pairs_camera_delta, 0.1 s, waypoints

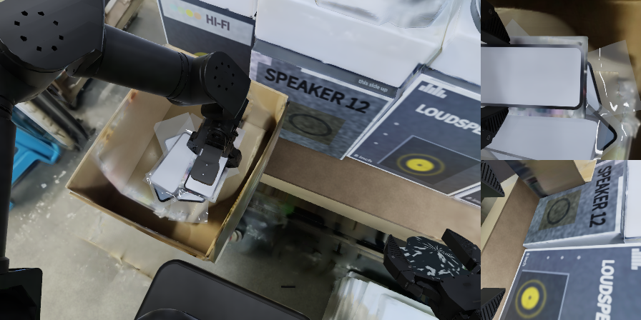R 323 132 630, -14 -58 80, 99 -7 12, 108. L -68 -8 855, -10 28 96, -92 -39 2, 77. Camera 913, 0 -34 -94

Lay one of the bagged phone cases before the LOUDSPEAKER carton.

R: position x=-40 y=-19 z=+7 rotation rx=+0.6 ry=-1.5 rz=-2.1 | L: position x=+0 y=-5 z=-14 rotation rx=-0.1 ry=+0.0 rz=-0.2 grip=-15
